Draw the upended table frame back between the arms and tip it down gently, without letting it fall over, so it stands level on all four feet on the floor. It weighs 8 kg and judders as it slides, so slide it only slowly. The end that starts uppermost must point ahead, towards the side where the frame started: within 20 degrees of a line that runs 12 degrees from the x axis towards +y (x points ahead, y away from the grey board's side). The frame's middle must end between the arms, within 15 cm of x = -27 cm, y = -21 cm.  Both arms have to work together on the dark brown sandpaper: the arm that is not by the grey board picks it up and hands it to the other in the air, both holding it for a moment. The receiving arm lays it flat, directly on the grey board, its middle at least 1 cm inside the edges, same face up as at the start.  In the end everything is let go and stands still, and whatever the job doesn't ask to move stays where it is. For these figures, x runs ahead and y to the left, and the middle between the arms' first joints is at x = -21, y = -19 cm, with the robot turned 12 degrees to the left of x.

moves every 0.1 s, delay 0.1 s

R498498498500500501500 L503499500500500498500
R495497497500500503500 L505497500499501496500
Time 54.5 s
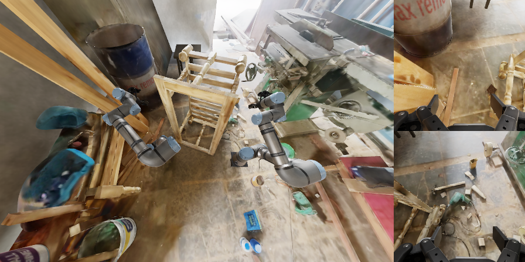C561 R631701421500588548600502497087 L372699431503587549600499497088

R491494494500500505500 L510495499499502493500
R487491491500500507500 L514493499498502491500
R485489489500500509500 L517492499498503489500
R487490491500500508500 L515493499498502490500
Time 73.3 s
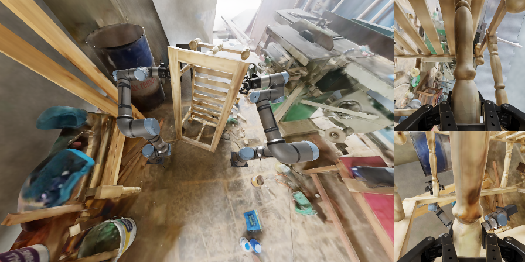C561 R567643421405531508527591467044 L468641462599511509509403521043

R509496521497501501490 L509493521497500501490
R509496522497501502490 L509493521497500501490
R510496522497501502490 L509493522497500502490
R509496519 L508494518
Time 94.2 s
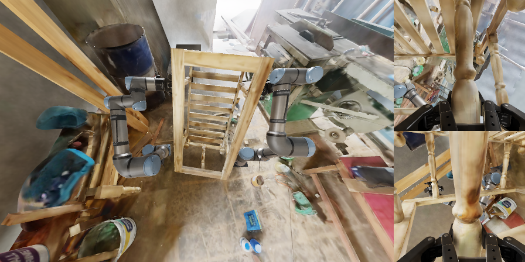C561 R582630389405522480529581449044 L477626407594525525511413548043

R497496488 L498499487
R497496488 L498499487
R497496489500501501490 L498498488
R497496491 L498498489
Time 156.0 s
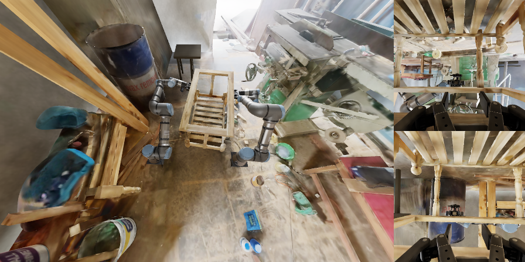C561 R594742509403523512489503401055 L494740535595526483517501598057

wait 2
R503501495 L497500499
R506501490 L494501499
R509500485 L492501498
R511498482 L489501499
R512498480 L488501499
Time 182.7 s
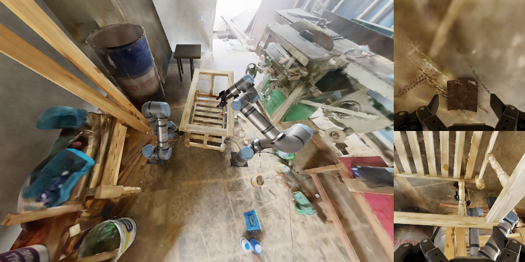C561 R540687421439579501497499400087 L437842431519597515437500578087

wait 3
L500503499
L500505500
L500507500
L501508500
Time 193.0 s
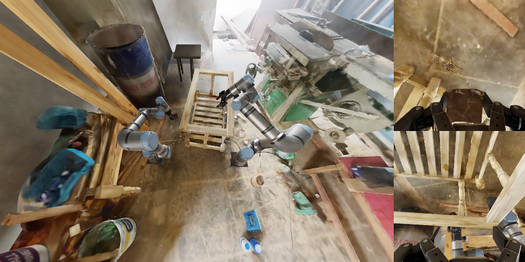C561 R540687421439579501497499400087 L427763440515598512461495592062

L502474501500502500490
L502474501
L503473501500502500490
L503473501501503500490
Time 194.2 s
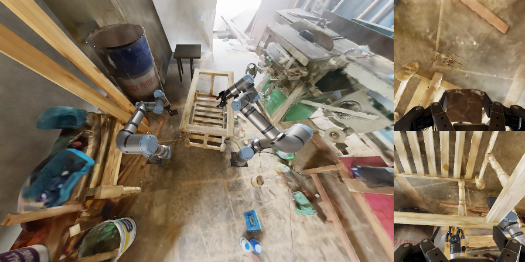C561 R540687421439579501497499400087 L429744441515598511465495594062

L505474500501502500490
L506474500
L506474499501503500490
L506474499
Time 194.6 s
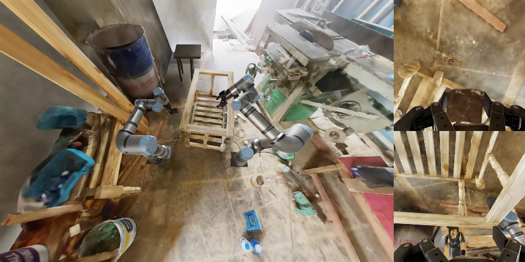C561 R540687421439579501497499400087 L430738441515598511467495594062

L507474499
L507474499501502500490
L508475499501502500490
L509475499
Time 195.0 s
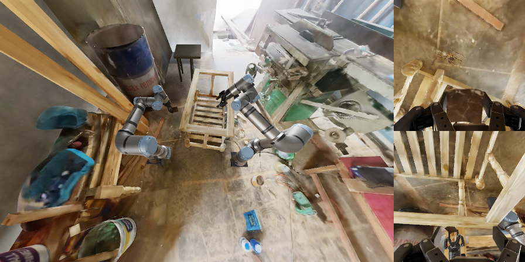C561 R540687421439579501497499400087 L432733441516598511469494595062

L509475499500502500490
L509475499500502500490
L509475499500503500490
L509476499
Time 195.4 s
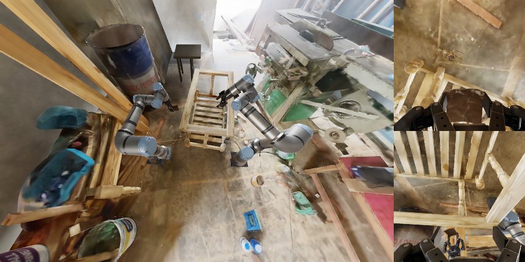C561 R540687421439579501497499400087 L434727441516598511470494595062

L510477498
L512478498500503499490
L513478498
L514479498
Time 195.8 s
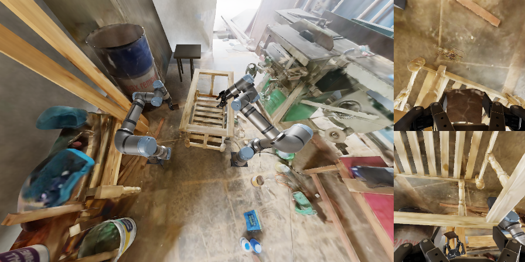C561 R540687421439579501497499400087 L437721441516598511472494596062

L514479498500502500490
L514479498500503500490
L514479498
L514479498
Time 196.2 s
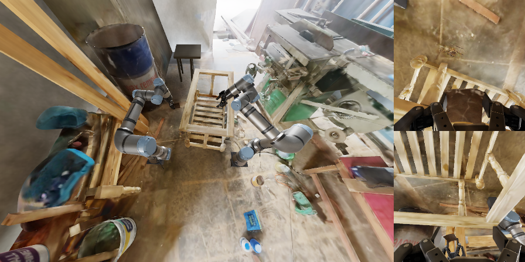C561 R540687421439579501497499400087 L440716440517598510474495596062

L516481497500503500490
L517482497
L519484496500503499490
L519485496
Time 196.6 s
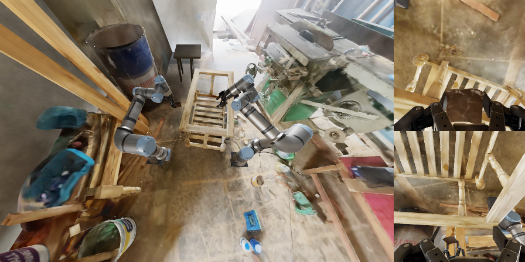C561 R540687421439579501497499400087 L443712440517598510476495597062

L520485496500503499490
L521485496
L521485496500503500490
L520486496
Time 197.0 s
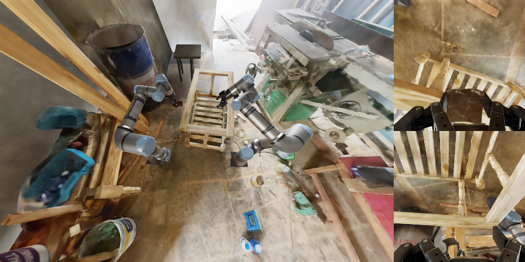C561 R540687421439579501497499400087 L448708439518598509478495597062

L521488496500503500490
L521490496
L522492495500503499490
L523493495499503499490
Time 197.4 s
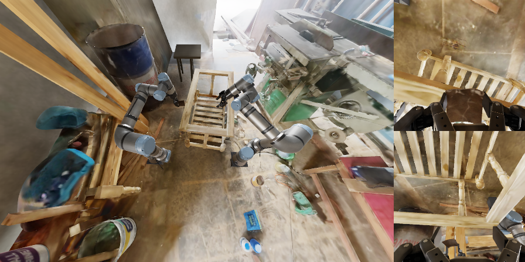C561 R540687421439579501497499400087 L454705438518598509480495598062

L524493495499503499490
L524493495499503499490
L524493495500503500490
L524493495500503500490
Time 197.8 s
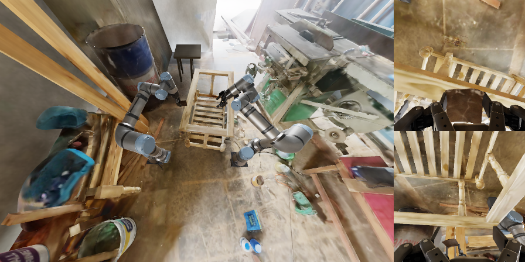C561 R540687421439579501497499400087 L459704437519598508483496598062

L524495494
L523496494500503500490
L523497494
L524497494499503499490
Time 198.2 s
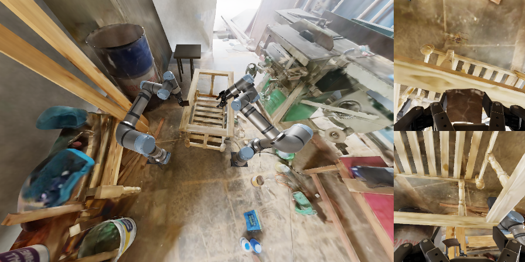C561 R540687421439579501497499400087 L465703436520598507485496599062

L524498494
L524498494
L524498494499503499490
L524498494
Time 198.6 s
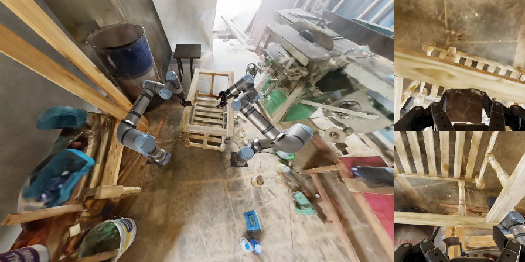C561 R540687421439579501497499400087 L471702434520598506487497599062

L524498494
L524499493500503500490
L524499493
L524499493500503500490
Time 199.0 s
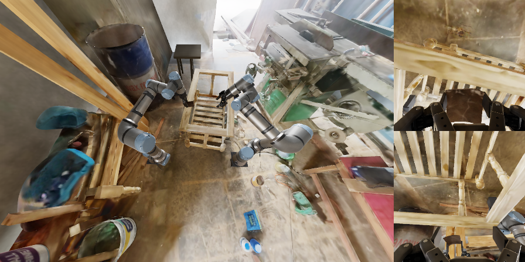C561 R540687421439579501497499400087 L476702433521598505489498599062

L524499494
L524499494499503499490
L524500494
L524500493
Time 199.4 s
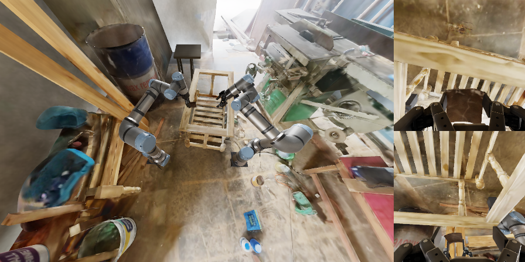C561 R540687421439579501497499400087 L482702431521598504491498600062

L524500493499502499490
L524500493
L524500493500502500490
L524500493500503500490
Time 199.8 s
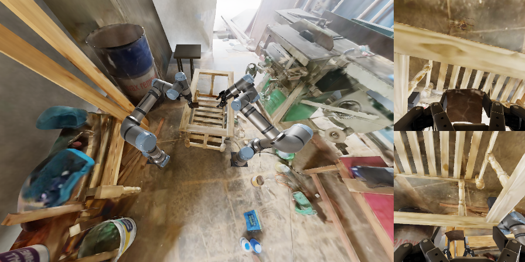C561 R540687421439579501497499400087 L487702430522598503493499600062

L524500493
L524500493
L524500493500502499490
L524499493500502499490
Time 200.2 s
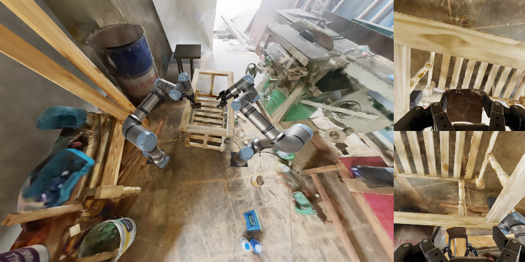C561 R540687421439579501497499400087 L493703428522598502495499600062

L524499493
L524499493500503499490
L524499493
L524499493
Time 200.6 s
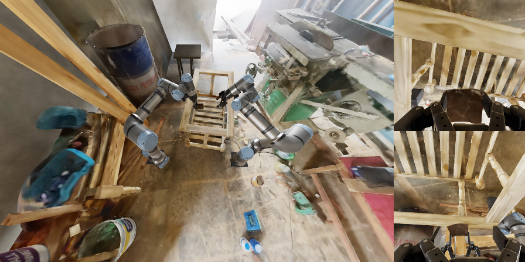C561 R540687421439579501497499400087 L499703426522597502497499600062

L524499493500502500490
L524499493500502499490
L524499493
L523499494500502499490
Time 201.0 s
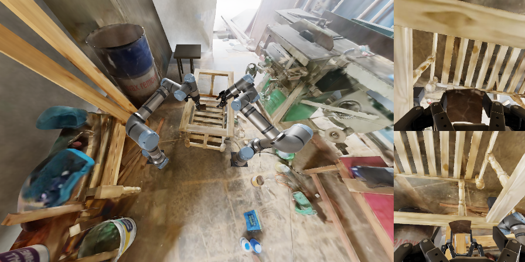C561 R540687421439579501497499400087 L505703425523597501498499600062

L519499495
L517498495
L516498496500502500490
L516498496
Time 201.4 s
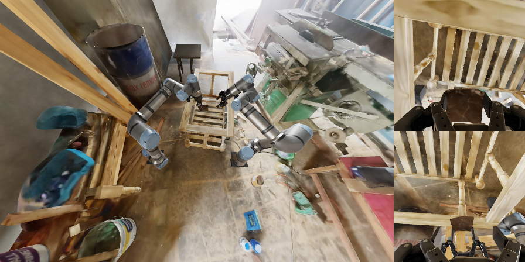C561 R540687421439579501497499400087 L510703423523597501500500600062

L515498496
L514498496
L513498496500501500490
L512498497
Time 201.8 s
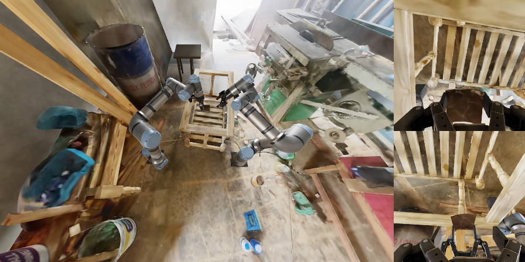C561 R540687421439579501497499400087 L514702422523597500501500600062

L511498497
L510498497
L509498497500501499490
L508498498
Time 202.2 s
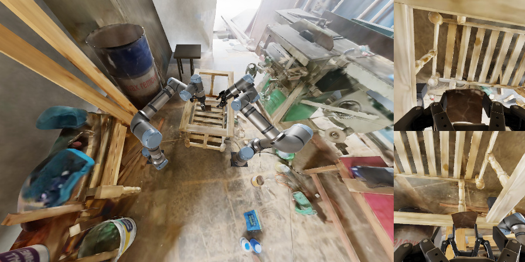C561 R540687421439579501497499400087 L517702421523597500501500600062

L507499498
L506499498
L505499499
L504498499
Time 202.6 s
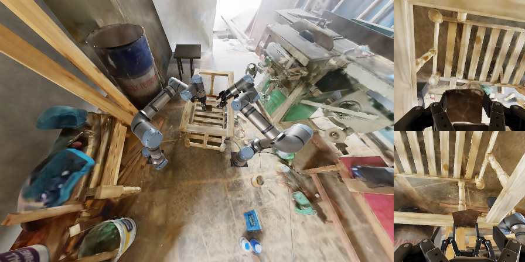C561 R540687421439579501497499400087 L518702421524597500502500600062

L504498499
L504498499
L504498499
L504499499
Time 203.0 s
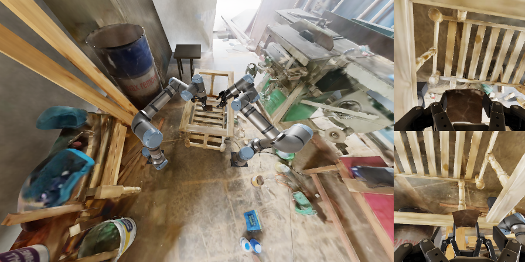C561 R540687421439579501497499400087 L520702421524597500502500600062

L504499499
L504499498
L504499498500501500490
L503499498
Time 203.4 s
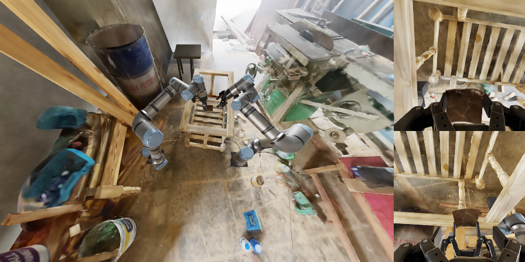C561 R540687421439579501497499400087 L521702421524597500502500600062

L503498499
L503498499
L503498499
L502499499
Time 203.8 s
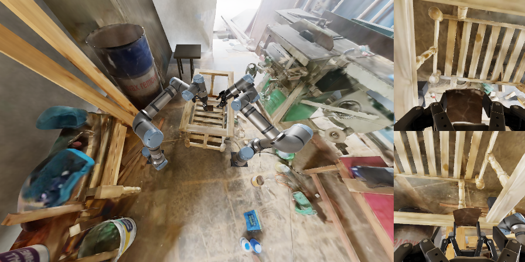C561 R540687421439579501497499400087 L521701420524597499503500600062

hold
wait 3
R499503500
R497505500
R494510499
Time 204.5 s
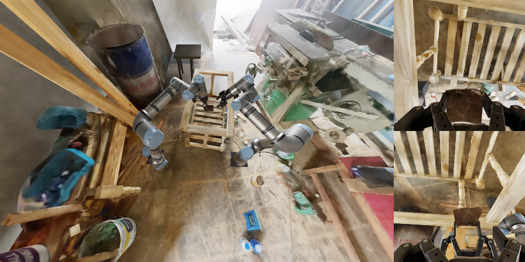C561 R540687421439579501497499400087 L522701420524597499503500600062

R491514498
R489517498
R491514498
R491514498500500501500
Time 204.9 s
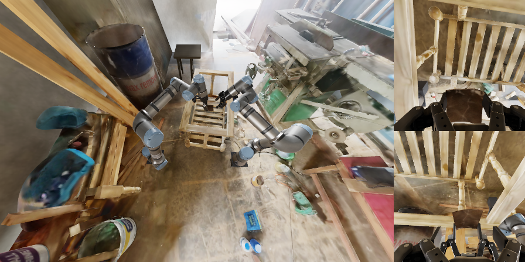C561 R539690421439579501497499400087 L522701420524597499503500600062

R491513498
R491513498
R491513498
R491512499
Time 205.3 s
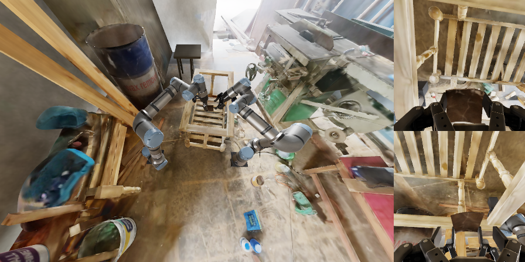C561 R537693420439579501497499400087 L522701420524597499503500600062

R492512499
R493510499
R493510499
R494509499
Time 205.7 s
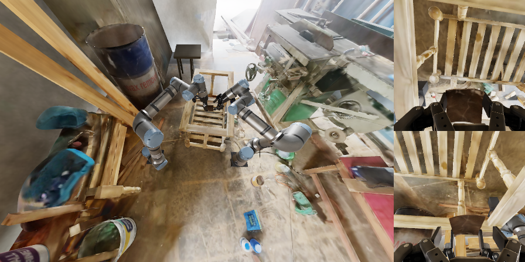C561 R535695420438579501497499400087 L522701420524597499503500600062

R494508500
R495508500
R495507500
R495507500
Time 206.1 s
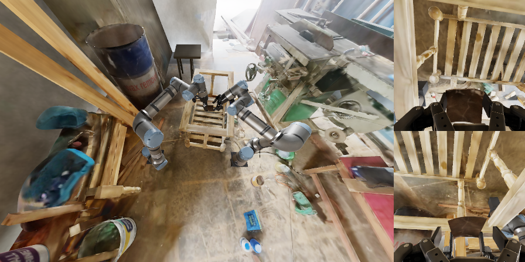C561 R533697420438579501497499400087 L522701420524597499503500600062

R496506500
R496506500
R497504500
R497504500
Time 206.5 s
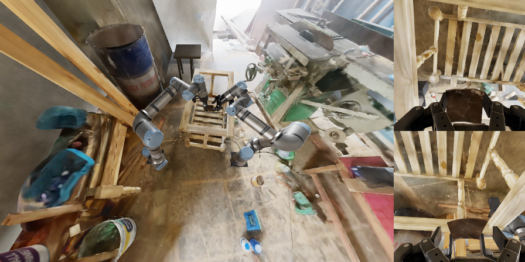C561 R532698420438579501497499400087 L522701420524597499503500600062

R497504500
R497504500
R497504500
R497504500
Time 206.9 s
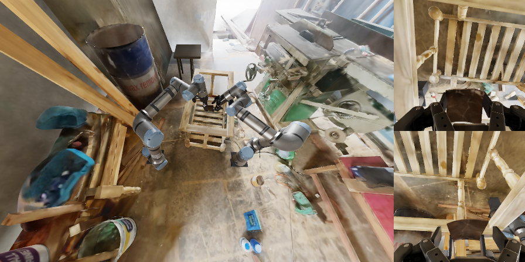C561 R532699420438579501497499400087 L522701420524597499503500600062

R497504500
R498504500
R498504500
R498504500
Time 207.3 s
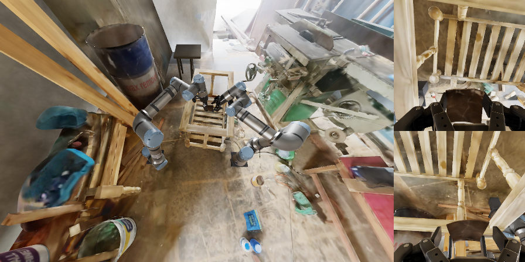C561 R531700420438579501497499400087 L522701420524597499503500600062

R498504500
R498503500500500500490
R498502499500500500490
R499502499500500500483
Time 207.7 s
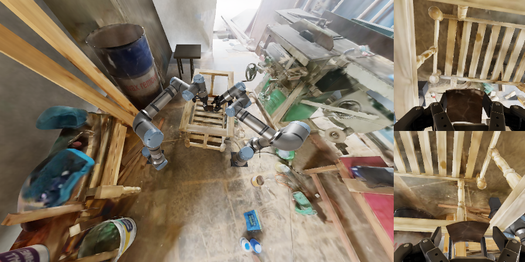C561 R531700420438579501497499400087 L522701420524597499503500600062

R499502500500500500483
R499501500500500500486
R499501500500500500489
R500501500500500500489
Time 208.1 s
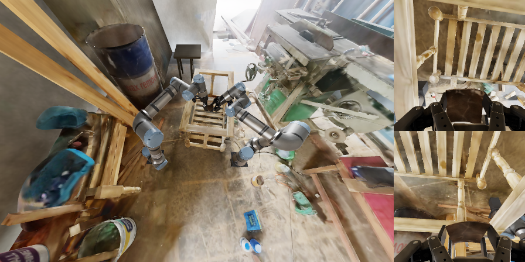C561 R531701420438579501497500400072 L522701420524597499503500600062

R500501500500500500491
R500501500500500500487
R500501500500500500488
R500501500500500500489
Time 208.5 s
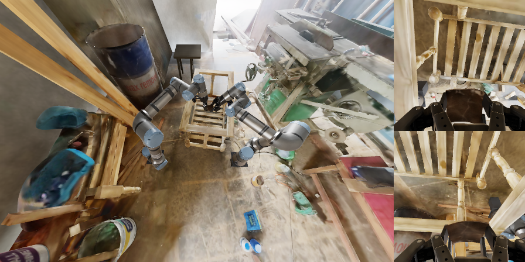C561 R530701420438579501497499400066 L522701420524597500503500600062

R500501500500500500489
R500501500500500500489
hold
L501499500500500500519
L501499500500500500519
L501499500500500500519
